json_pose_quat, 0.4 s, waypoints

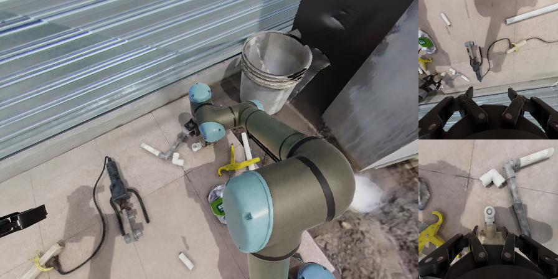R 624 -155 52, 0 1 -100, 94 35 0, 63. L 370 337 413, 46 1 -89, 0 100 1, 88. Camera 162 -28 899, 46 -16 -87, -33 -95 0
{"right": {"position": [0.624, -0.155, 0.052], "rotation": [0.004, -0.568, -0.823, -0.002], "gripper": 0.063}, "left": {"position": [0.370, 0.337, 0.413], "rotation": [0.239, 0.000, 0.971, 0.004], "gripper": 0.088}}

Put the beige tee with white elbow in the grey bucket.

{"right": {"position": [0.623, -0.155, 0.020], "rotation": [0.007, -0.561, -0.827, 0.000]}}
